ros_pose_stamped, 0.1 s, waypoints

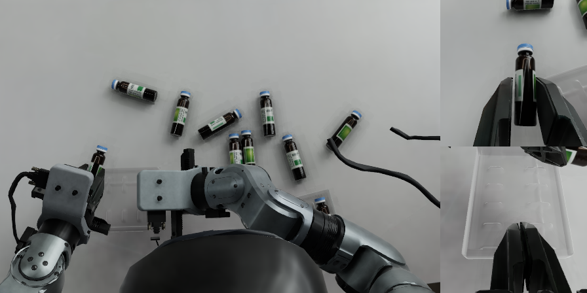R 178 112 24, 4 79 -62, 100 -6 -1, 0. L 216 182 46, 75 -24 -62, -37 -92 -9, 18. Camera 118 11 723, 18 -1 -98, -8 -100 0
right_pose: {position: {x: 0.1781, y: 0.1123, z: 0.0241}, orientation: {x: -0.656, y: -0.615, z: -0.316, w: 0.303}}
right_gripper: {position: 0.0000}
left_pose: {position: {x: 0.2158, y: 0.1825, z: 0.0458}, orientation: {x: 0.880, y: -0.191, z: 0.433, w: 0.042}}
left_gripper: {position: 0.0182}

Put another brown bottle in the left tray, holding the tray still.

right_pose: {position: {x: 0.1761, y: 0.1121, z: 0.0180}, orientation: {x: -0.651, y: -0.621, z: -0.315, w: 0.302}}
left_pose: {position: {x: 0.2056, y: 0.1894, z: 0.0507}, orientation: {x: 0.881, y: -0.149, z: 0.450, w: 0.010}}
left_gripper: {position: 0.0032}
